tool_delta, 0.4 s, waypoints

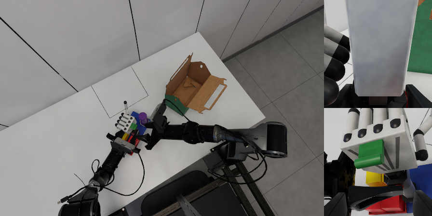R -79 811 166, -82 55 13, 39 38 84, 59. L -138 883 186, 44 20 88, 90 -1 -45, 44. Camera 1038, 0 95 31, 100 0 0

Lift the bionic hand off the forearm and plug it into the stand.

R550483497482471482519 L481502497500493499456
